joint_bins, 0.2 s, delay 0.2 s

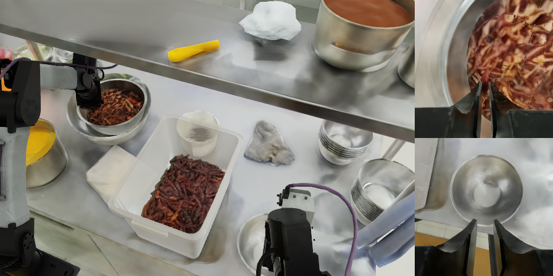R joints 32 49 25 -21 14 14, 222 -202 207, 71 16 -68, 21 -98 0, 21. L joints 16 135 93 -14 -15 -11, 505 484 99, 45 40 -80, 55 -83 -10, 9. Camera -61 -153 872, 58 23 -78, 37 -93 0

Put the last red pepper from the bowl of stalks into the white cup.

128 128 128 128 128 128 66 128 124 121 137 127 129 17
